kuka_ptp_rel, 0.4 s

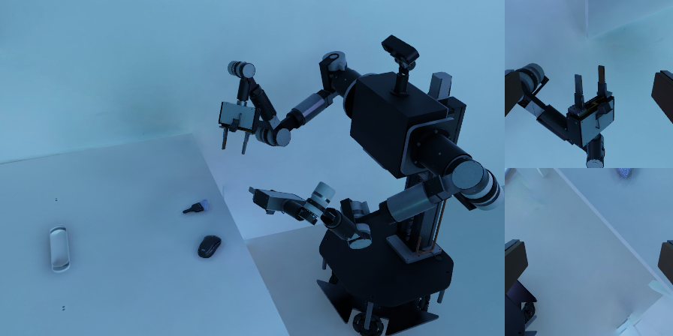R joints 165 -109 -77 -82 -5 135 -37, 640 -188 174, 32 31 -90, 69 -72 0, 74. L joints -135 -116 84 -99 -49 110 -114, 647 103 177, 8 -95 -31, 93 -5 38, 74. Torso joints 410. Base. Camera 1217 1423 1255, -31 -77 -56, -93 38 0

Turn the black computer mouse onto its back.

SET_base({forward 12.7, left 16.0, turn_left 0.18})
